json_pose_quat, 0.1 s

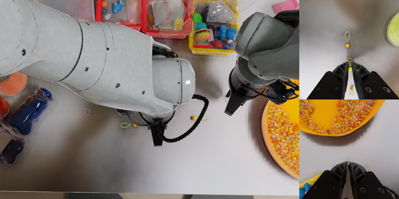R 334 -190 55, -1 0 -100, -78 63 0, 6. L 302 -16 17, 0 0 -100, 100 -7 0, 5. Camera 102 19 827, 29 -3 -96, -9 -100 0
{"right": {"position": [0.334, -0.190, 0.055], "rotation": [0.004, 0.432, -0.902, 0.000], "gripper": 0.006}, "left": {"position": [0.302, -0.016, 0.017], "rotation": [0.002, 0.733, 0.680, 0.000], "gripper": 0.005}}

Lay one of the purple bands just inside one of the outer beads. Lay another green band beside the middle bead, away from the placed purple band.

{"right": {"position": [0.334, -0.189, 0.055], "rotation": [0.000, 0.464, -0.886, 0.001], "gripper": 0.000}, "left": {"position": [0.301, -0.017, 0.014], "rotation": [0.001, 0.736, 0.677, 0.000], "gripper": 0.019}}
